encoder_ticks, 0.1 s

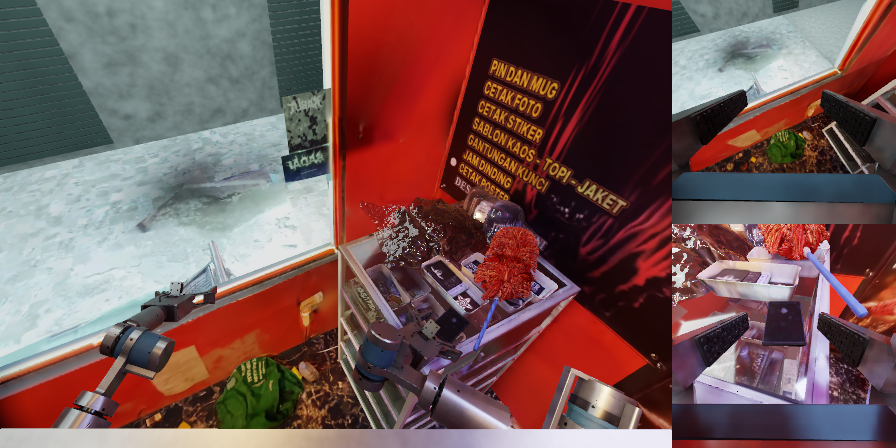R joints 130 -94 -154 -66 -23 104 100, 460 -281 261, 55 -63 -54, -76 -65 -1, 86. L joints -81 -90 103 -101 17 45 -19, 579 403 254, 75 2 -66, 1 -100 -2, 92. Torso joints 331. Base. Camera 50 -2 1038, 71 1 -70, 0 -100 -1
3524,975,296,1294,1791,3235,3189,86,1130,1026,3223,898,2243,2565,1832,92,331,0,0,2048

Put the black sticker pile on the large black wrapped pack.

3524,975,296,1300,1791,3231,3191,88,1130,1026,3223,898,2243,2565,1832,92,331,0,0,2048
